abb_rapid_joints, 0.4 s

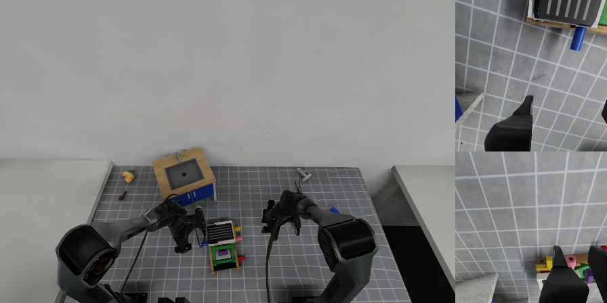R joints 15 100 -48 27 40 86, 269 -164 89, 2 30 -95, -100 5 -1, 32. L joints -37 99 -48 0 45 36, 219 133 94, -2 1 -100, -97 -25 2, 76. Camera -78 -27 965, 63 1 -78, 1 -100 0
T_ROB_R: MoveAbsJ [15.4,100.4,-48.3,26.7,40.3,86.4], vmax, fine, tool0;
T_ROB_R: g_MoveTo 32.1;
T_ROB_L: MoveAbsJ [-36.6,99.0,-48.2,-0.4,44.8,36.0], vmax, fine, tool0;
T_ROB_L: g_MoveTo 75.9;

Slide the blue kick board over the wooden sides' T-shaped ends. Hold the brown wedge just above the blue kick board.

T_ROB_R: MoveAbsJ [2.4,98.7,-46.0,29.2,43.4,81.0], vmax, fine, tool0;
T_ROB_R: g_MoveTo 39.7;
T_ROB_L: MoveAbsJ [-27.5,92.0,-40.0,0.1,42.8,42.5], vmax, fine, tool0;
T_ROB_L: g_MoveTo 76.5;
